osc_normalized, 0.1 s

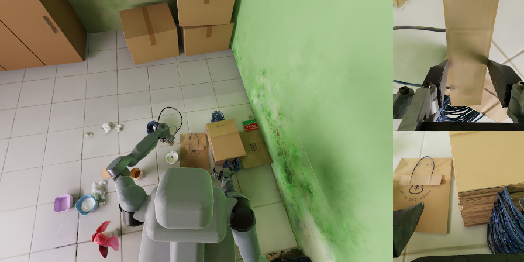R 295 -211 228, 80 11 -59, 14 -99 0, 101. L 527 217 127, 18 7 -98, -84 53 -12, 44. Camera -11 -21 1550, 40 -1 -92, 3 -100 2

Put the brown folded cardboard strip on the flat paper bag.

[0.000, 0.000, 0.000, 0.000, 0.000, 0.000, -1.00, -0.017, -0.042, -0.007, -0.001, -0.006, -0.117, 0.26]
